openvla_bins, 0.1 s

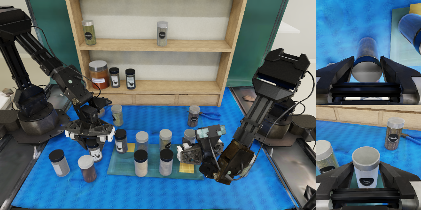R 116 122 739, -27 -36 89, 96 -15 24, 41. L -222 148 710, -2 81 59, 99 9 -8, 42. Camera 603, 2 -81 -59

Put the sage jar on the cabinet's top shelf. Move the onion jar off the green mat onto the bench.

128 118 122 128 128 128 130 128 120 124 129 127 128 129
